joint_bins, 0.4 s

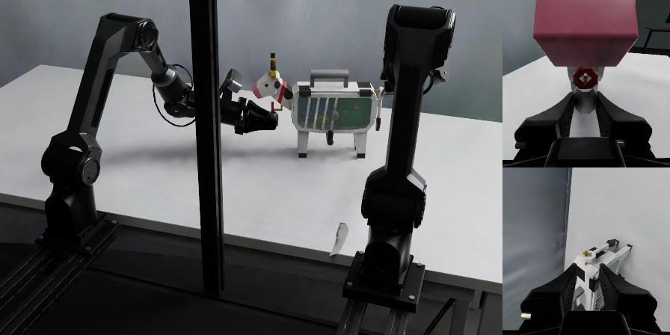R joints 2 98 -66 49 32 31, 449 -239 189, 63 36 -69, -68 -18 -71, 31. L joints -8 127 -65 70 -60 -31, 417 19 84, 24 -95 -22, -97 -25 0, 28. Camera -943 -322 740, 84 24 -49, 27 -96 0

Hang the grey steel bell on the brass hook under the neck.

128 128 128 128 128 128 77 127 128 128 127 129 128 0
